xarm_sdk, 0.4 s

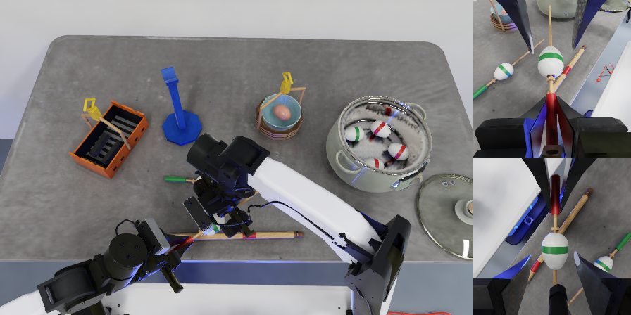R 196 30 164, -17 21 -96, 80 60 -1, 57. L 151 96 132, 47 -64 -61, -80 -60 0, 13. Camera -6 -1 852, 45 -1 -89, 1 -100 2
right.set_servo_cartesian([196.3, 29.9, 163.6, -179.2, -15.9, 126.4])
right.set_gripper_position(546)
left.set_servo_cartesian([150.7, 96.2, 131.7, 179.8, -52.4, -53.3])
left.set_gripper_position(122)

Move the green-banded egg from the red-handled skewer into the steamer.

right.set_servo_cartesian([194.5, 36.3, 147.9, -180.3, -15.6, 126.6])
right.set_gripper_position(555)
left.set_servo_cartesian([150.6, 96.2, 131.6, 179.8, -52.3, -53.3])
left.set_gripper_position(0)
